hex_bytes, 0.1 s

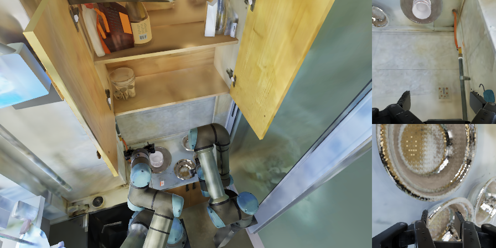R 97 1382 745, -5 77 64, -35 -61 71, 42. L -241 831 555, -25 54 80, -95 0 -30, 88. Camera 1470, 0 76 65, 100 0 0

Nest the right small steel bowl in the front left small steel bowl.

7AF7C87F28127CD8D6856800800800800800800000
